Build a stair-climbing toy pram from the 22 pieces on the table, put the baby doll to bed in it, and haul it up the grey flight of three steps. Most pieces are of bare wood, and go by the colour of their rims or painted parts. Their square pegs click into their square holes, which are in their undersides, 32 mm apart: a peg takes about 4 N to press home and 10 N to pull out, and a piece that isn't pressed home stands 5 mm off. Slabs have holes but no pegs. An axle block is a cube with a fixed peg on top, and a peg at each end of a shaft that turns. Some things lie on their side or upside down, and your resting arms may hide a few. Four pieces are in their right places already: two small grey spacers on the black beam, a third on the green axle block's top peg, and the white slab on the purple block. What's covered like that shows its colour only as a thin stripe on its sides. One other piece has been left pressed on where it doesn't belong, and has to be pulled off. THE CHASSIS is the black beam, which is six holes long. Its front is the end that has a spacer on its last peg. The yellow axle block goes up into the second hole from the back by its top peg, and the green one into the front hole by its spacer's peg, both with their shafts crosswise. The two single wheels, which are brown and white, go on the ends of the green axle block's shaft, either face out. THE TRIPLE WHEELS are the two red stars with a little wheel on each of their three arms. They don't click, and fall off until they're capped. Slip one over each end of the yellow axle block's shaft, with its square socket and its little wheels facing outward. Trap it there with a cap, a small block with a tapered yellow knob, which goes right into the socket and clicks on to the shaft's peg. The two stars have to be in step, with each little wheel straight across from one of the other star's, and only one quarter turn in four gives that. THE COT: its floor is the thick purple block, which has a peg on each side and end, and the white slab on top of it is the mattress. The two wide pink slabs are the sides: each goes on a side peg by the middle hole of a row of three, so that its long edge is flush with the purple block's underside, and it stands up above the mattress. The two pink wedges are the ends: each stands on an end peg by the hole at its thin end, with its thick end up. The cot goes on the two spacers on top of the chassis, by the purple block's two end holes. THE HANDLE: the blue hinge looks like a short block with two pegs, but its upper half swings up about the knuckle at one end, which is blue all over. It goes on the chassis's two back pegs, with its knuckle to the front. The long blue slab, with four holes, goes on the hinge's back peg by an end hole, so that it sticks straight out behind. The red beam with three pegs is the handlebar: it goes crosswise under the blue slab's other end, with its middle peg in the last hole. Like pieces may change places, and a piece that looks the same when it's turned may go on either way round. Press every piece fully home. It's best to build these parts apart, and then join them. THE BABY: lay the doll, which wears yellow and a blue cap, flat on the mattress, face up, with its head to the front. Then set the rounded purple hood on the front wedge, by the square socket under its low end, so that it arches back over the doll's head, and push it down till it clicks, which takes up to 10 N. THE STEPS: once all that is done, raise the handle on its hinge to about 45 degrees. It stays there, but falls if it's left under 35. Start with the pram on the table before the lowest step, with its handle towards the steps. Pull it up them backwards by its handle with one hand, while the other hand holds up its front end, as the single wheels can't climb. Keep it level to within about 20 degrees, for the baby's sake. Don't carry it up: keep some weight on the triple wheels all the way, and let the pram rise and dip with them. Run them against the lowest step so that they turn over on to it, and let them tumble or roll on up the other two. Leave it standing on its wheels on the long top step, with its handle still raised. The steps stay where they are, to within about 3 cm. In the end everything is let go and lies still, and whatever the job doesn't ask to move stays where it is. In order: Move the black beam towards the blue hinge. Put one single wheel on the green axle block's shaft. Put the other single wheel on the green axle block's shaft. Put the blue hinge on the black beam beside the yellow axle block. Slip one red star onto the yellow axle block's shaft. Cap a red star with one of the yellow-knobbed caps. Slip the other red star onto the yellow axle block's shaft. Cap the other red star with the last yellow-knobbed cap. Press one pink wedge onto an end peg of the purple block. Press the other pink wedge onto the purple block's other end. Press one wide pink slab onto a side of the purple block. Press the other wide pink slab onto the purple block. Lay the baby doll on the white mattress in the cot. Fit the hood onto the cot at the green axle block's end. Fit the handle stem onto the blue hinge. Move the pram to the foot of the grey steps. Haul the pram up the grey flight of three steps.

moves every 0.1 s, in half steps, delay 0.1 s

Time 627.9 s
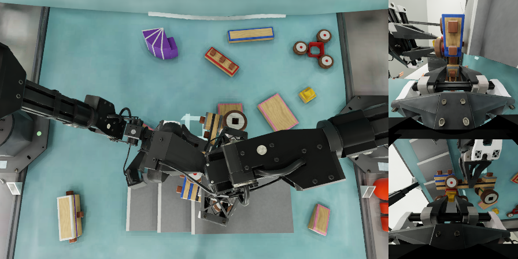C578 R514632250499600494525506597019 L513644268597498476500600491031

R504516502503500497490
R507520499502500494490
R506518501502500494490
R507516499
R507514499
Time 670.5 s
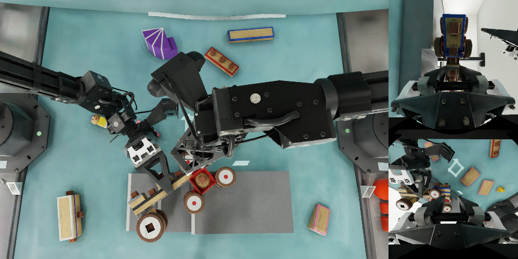C578 R511624271500600501577499564036 L489634245558500418500400500031

R599530616
R606534608497504497500
R616540595497504497500
R623546585497504497500
R631552571497506497500
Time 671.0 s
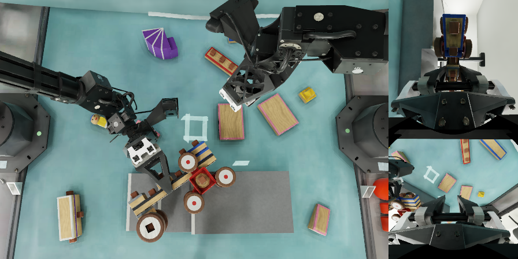C578 R533629297500600500578500562035 L489634245558500418500400500031

R635558560497506497500
R640564544497506497500
R639570531495506496500
R628570515496504494500
R618568503496504494500
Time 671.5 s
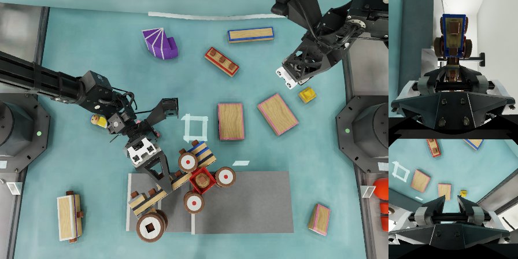C578 R562639309499600499580501560035 L489634245558500418500400500031

R594568494496504494500
R574568490495504496500
R546562489495502496500
R525558491496500494500
R515542491496500494500
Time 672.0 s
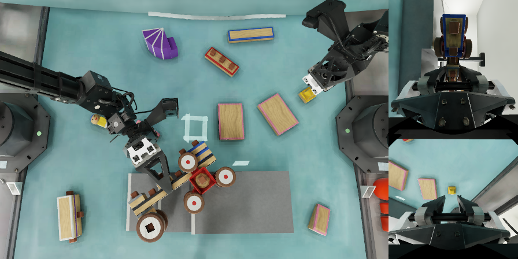C578 R577650309498600500582502558035 L489634245558500418500400500031

R513528490494500493500
R510520491494500493500
R510518491494500493500
R512518492494500493500
R512518492494500493500
R512518492494500493500
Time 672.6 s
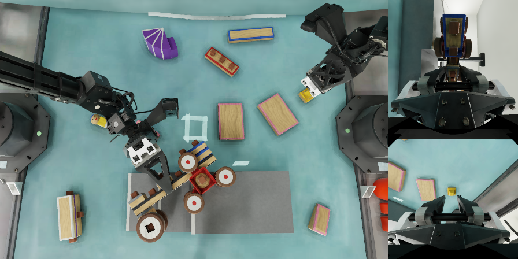C578 R577652309498600500581502558035 L489634245558500418500400500031

R510518491494500493500
R512518492495500491500
R510518491494500493500
R512518492494502493500
R513518490494502493500
R512516492494500493500
R514528487493502491500
R514540482493502491500
R515546480493502491500
R517548481494502489500
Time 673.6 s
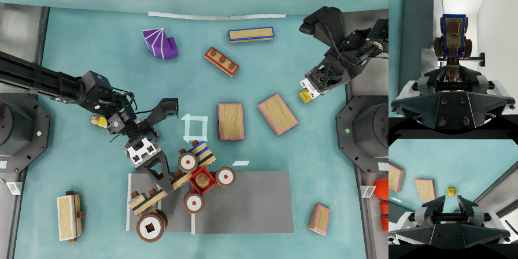C578 R577654309499600499582501558035 L489634245558500418500400500031

R518548479492500488500
R519550480492500488500
R519548482493500491500
R517546486495500491500
R517544486494500493500
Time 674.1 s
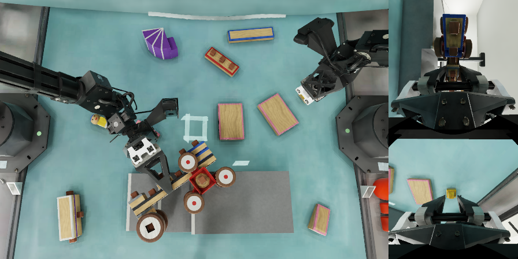C578 R578662307501600498582500557035 L489634245558500418500400500031

R517544486494500493500
R511532489496500494500
R509518495496502494500
R509512493496500494500
R509512493496500494500
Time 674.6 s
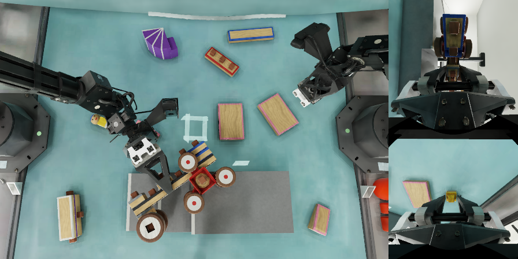C578 R578665307501600498582501557035 L489634245558500418500400500031

R509512493496500494500
R509512493496500494500
R510512491496500494500
R509512493496500494500
R509512493496500494500
R509512493496500494500
R510512491496500494500
R509512493495502496500
R509512493496500494500
R509512493496500494500
R509512493496500494500
R509512493496500494500
R509512493496502494500
R509512493496502494500
R509508493
R509508495
R509508493
R507508494
R507508494
R509508495
R509508495
R509508495
R509508495
R509508495
R509508495497500497465
R507508494497500497464
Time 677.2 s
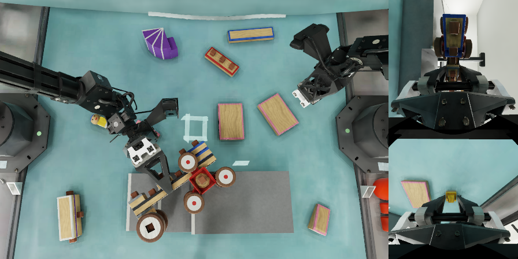C578 R579666307502600497582500557030 L489634245558500418500400500031

R504506495499500497470
R507506494499500497470
R506504496498500499470
R506504496
R506506496
R507506494
R506506496
R507506494
R506506496
R506506496
R506506496
R507506494
R506506496
R504504495
R507506494
R507506494
R507506494499500497514
R506506496499500497505
R504504495
R506504496
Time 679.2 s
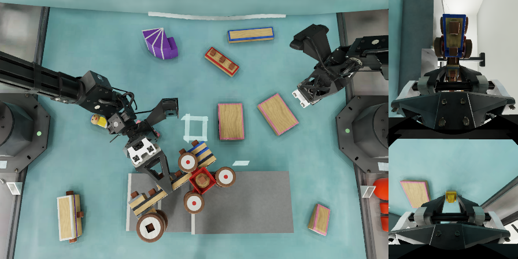C578 R579666307502600497582500557036 L489634245558500418500400500031

R506504496
R504502495
R504504495
R504502495
R506502496
R504502495
R504502495
R503502497
R503502497
R503502497
R504502495
R504502495
R503502497
R504502495
R506504496
R504502495
R503502497
R504502495
R503484497
R503466497
R497440501
R489420506
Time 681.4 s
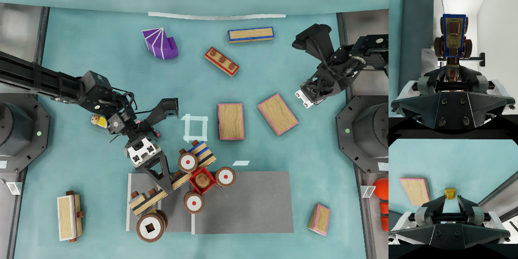C578 R580663306504600496582499557035 L489634245558500418500400500031

R491432507502500505500
R491448505504500506500
R493482506
R493504506
R493508506
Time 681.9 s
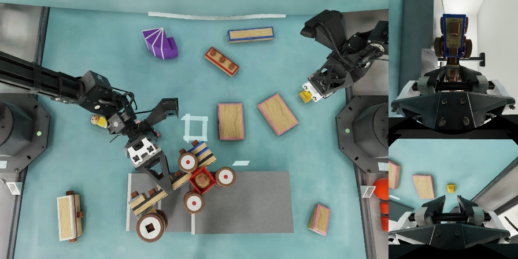C578 R579653307502600497582500557035 L489634245558500418500400500031

R497506501
hold
hold
R503504499
R503504499
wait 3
R502514501
R504528500
R504536502
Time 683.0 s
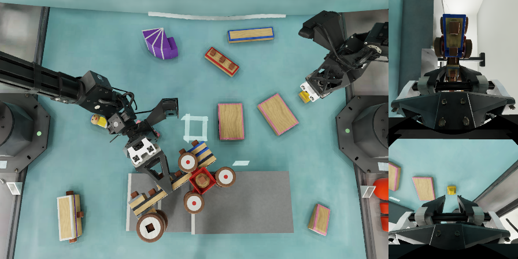C578 R579656307501600498582501557035 L489634245558500418500400500031

R504538500498500499500
R500532500
R501530498
R501530498
R503530499
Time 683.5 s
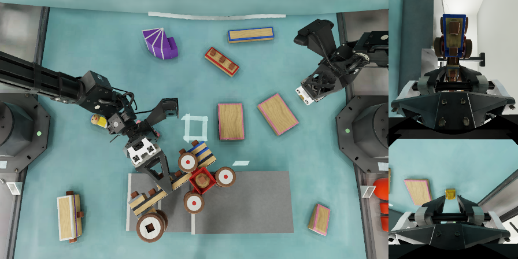C578 R579663307501600497582500557035 L489634245558500418500400500031

R501518498
R498506499
hold
hold
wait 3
R500500500500500500465
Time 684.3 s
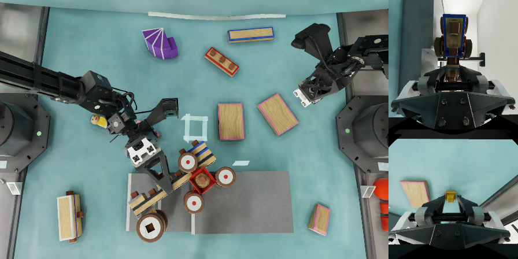C578 R579666307501600497582501557035 L489634245558500418500400500031

R499500497500500500465
R498500499500500500470
R500500500500498500470
R500500500500498500470
R498500499
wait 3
R500500500500500500514
R498500499500500500505
hold
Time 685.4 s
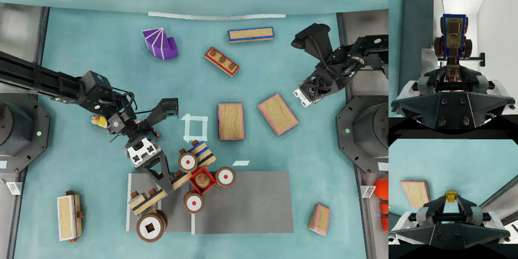C578 R579666307501600497582500557037 L489634245558500418500400500031

hold
hold
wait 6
R499482502
R500464500
R497438503
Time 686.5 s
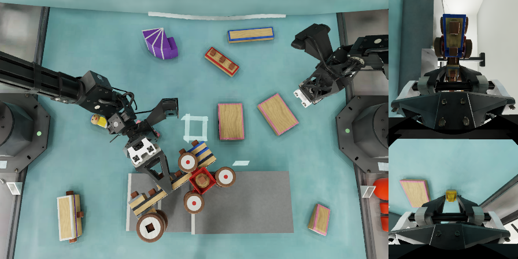C578 R579665307502600497582500557035 L489634245558500418500400500031

R497424503
R494436504
R497454503
R497486501
R497506503
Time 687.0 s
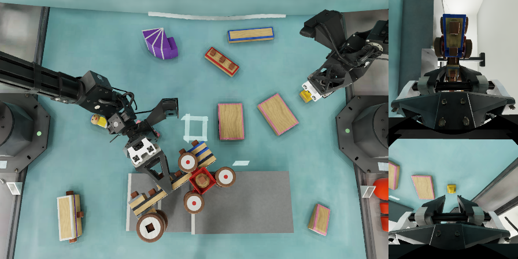C578 R579654307502600497582500557035 L489634245558500418500400500031

R497510503
R499506502
R503504499
R503504497
R503504497
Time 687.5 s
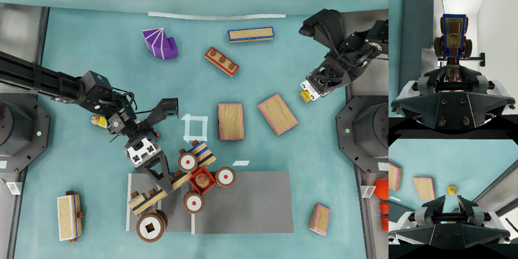C578 R578654307501600497582501557035 L489634245558500418500400500031

R503504497
R504504500
R505504498
R505504498
R505504498
R503502499
R505504498
R505504498
R507516499
R507528499499498497500
R509536499
R512538498
R509534499
R509532499
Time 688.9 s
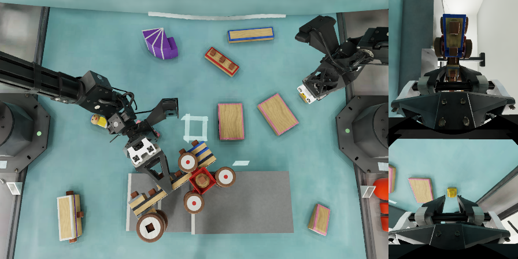C578 R579660307501600497582501557035 L489634245558500418500400500031

R509532499
R507532499
R506520502
R504508502
R504504502
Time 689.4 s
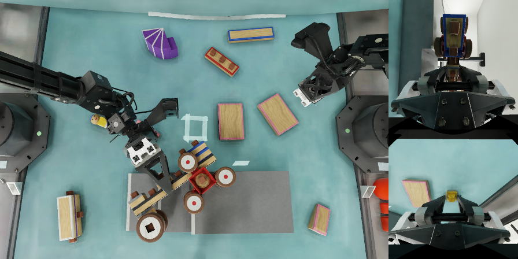C578 R579665307501600497582501558035 L489634245558500418500400500031

R506502502
R504500502
R503500503
R503500503
R503500503
R503500503
R503500503
R504502502
R503500503
R503500503
R504500502
R503500503
R504500502
R503500503
R503500503502500501465
R503500503502500501465
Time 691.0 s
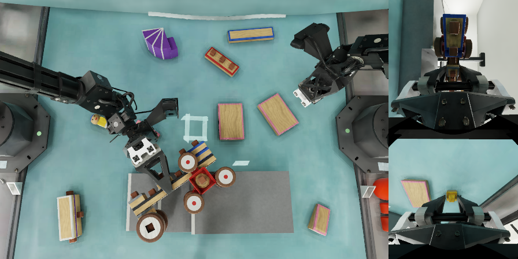C578 R579665307501600497582501558021 L489634245558500418500400500031

R504500502500500500479
R506500501500500500481
R504500502500500500481
R506500501500500500481
R504500502
R506500502
R506500502
R506500501
R506500501
R506500502
R506500501
R506502501
hold
R504500500
R506500501
R506500501
R506500501
R506500501
R504476502
R502452501
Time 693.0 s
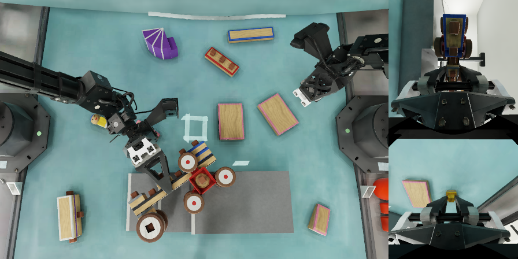C578 R579664307501600497581501558020 L489634245558500418500400500031

R460432507500482500490
R418422513500464500490
R382418506502448501490
R364418497502442501490
R358418481502438501490
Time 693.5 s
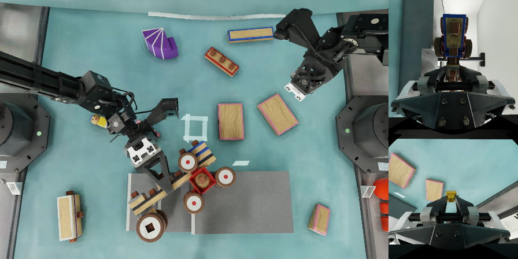C578 R562649308503600497563501577020 L489634245558500418500400500031

R361422469500436500490
R364422453500436500490
R366422441501438503490
R373424424501438503490
R380426414501438503490
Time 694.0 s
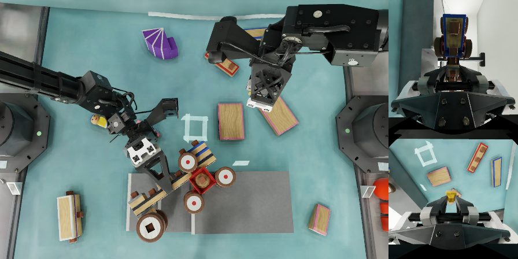C578 R533634297505600499519501598020 L489634245558500418500400500031

R391428399501436503490
R399428390500436504490
R413430378500436504490
R426430368500436504490
R444436372500442504490
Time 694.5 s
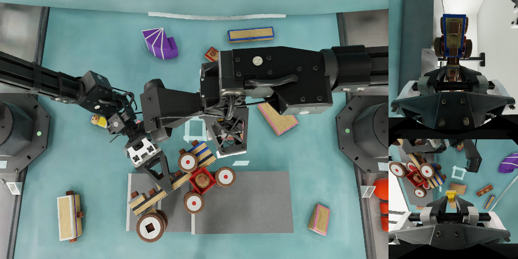C578 R513624275506600501475501597020 L489634245558500418500400500031

R457442375498446504490
R472454397498454504490
R482462414498462504490
R491484450499478506490
R498502480499490506490
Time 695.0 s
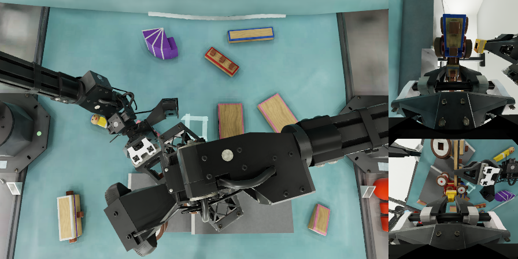C578 R506618250506600503442501581020 L489634245558500418500400500031

R496498500499498506490
R501490507
R501486507
R501484507
R501484507
R501482507
R503484508
R502484505
R501484507
R501484507
R501482507
R501482507
R501482507
R502482505
R501482507
R501484507
R501482507
R503484503
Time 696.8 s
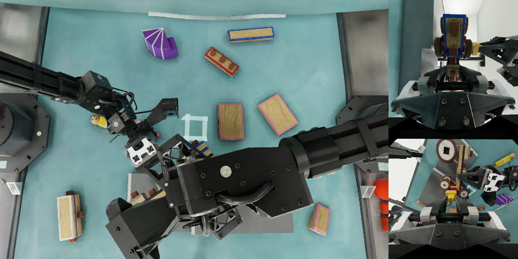C578 R505620249505600503439501580020 L489634245558500418500400500031

R502484501
R503486503
R501484503
R511486511500494504490
R520486519504488506490
R516492518504490506490
R509492510502496505490
R504498502
R503498503
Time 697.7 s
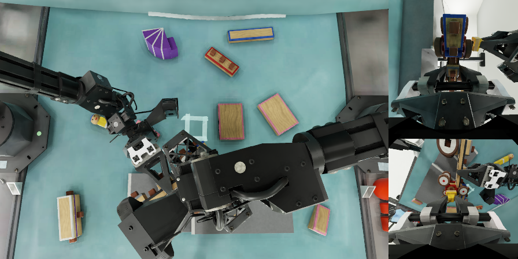C578 R507621251503600506435498576020 L489634245558500418500400500031

R502496501
R501490503
R499494502
R499500502498502499490
R499496502
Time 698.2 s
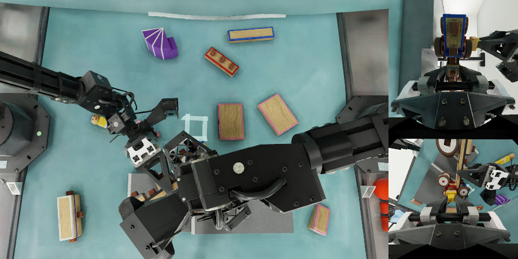C578 R507622251503600506435498576020 L489634245558500418500400500031

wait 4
R497496501
R497496501
R497498501
hold
R498496499
R498496499
hold
R496496498
R498496499
hold
R498496499
hold
R497496497500502504490
R498492495499504506490
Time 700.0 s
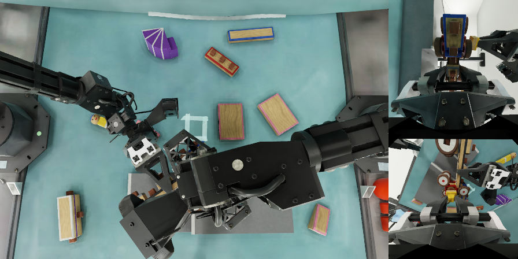C578 R508622251504600505436498577020 L489634245558500418500400500031

R499498493499502506490
R502502494
R504504495
R506506496
R506504496
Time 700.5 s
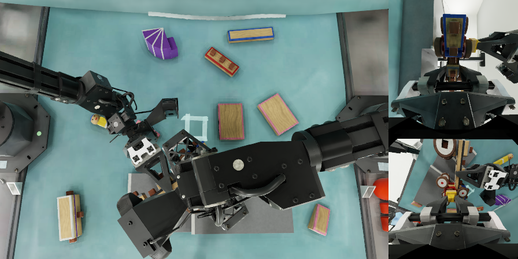C578 R506623251501600504437497578020 L489634245558500418500400500031

R507502494
R506502496501500498490
R508506497
R508506497
R506506496
R506504496
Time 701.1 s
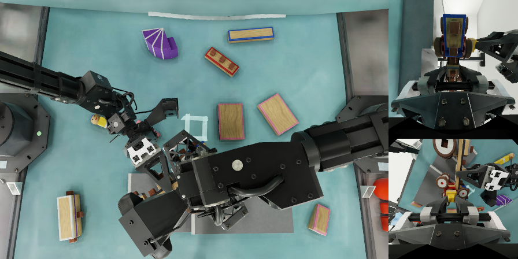C578 R507624251501600504437497578020 L489634245558500418500400500031

R506504496
R506504496
R506504496
R504504495
R503502497
R503500497
R503500497
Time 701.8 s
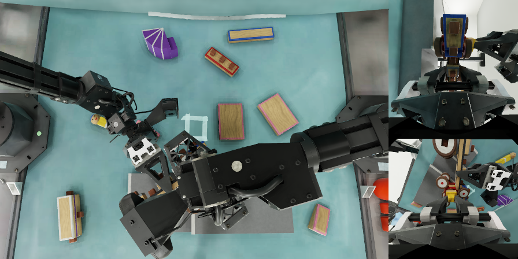C578 R507624251502600505437498578020 L489634245558500418500400500031

hold
R502498496
R502498496
R503498497
R503498497
R503500497
R502498496
hold
R503498497
R505494493
R506492492501498503490
R506492492
R507492494
R505496498
R503496499
